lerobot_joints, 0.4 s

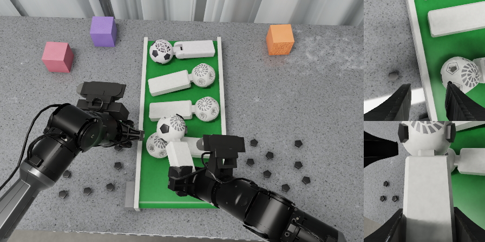R joints 60 74 -71 -14 46 69, 199 7 183, 46 56 -69, 19 -82 -54, 44. L joints -30 84 -78 -3 64 -24, 295 140 153, 37 -24 -90, -17 -97 19, 37. Camera -1 0 850, 42 2 -91, 3 -100 -1
{"right_j1.pos": 59.6, "right_j2.pos": 74.1, "right_j3.pos": -70.9, "right_j4.pos": -13.7, "right_j5.pos": 46.4, "right_j6.pos": 69.0, "right_grip.pos": 44, "left_j1.pos": -30.2, "left_j2.pos": 83.6, "left_j3.pos": -78.5, "left_j4.pos": -2.7, "left_j5.pos": 64.3, "left_j6.pos": -23.9, "left_grip.pos": 37}

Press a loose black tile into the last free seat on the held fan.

{"right_j1.pos": 59.6, "right_j2.pos": 74.1, "right_j3.pos": -70.8, "right_j4.pos": -13.8, "right_j5.pos": 46.4, "right_j6.pos": 69.0, "right_grip.pos": 0, "left_j1.pos": -26.2, "left_j2.pos": 92.8, "left_j3.pos": -77.0, "left_j4.pos": -1.2, "left_j5.pos": 66.6, "left_j6.pos": -18.3, "left_grip.pos": 37}
